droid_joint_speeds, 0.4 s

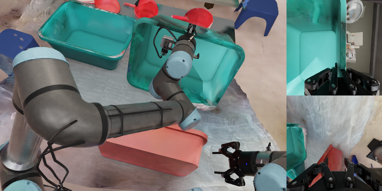R joints 39 -127 135 -80 -65 -165, 286 -276 196, 14 48 -87, -92 -26 -29, 63. L joints 41 -62 90 -183 -49 73, 734 -74 369, 94 -10 -33, 33 -3 95, 7. Camera -6 1 956, 55 6 -84, 24 -97 9

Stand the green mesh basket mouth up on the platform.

[0.00, 0.00, 0.00, 0.00, 0.00, 0.00, 0.29, -0.12, 0.04, -0.31, 0.34, 0.02, 0.40, 1.00]
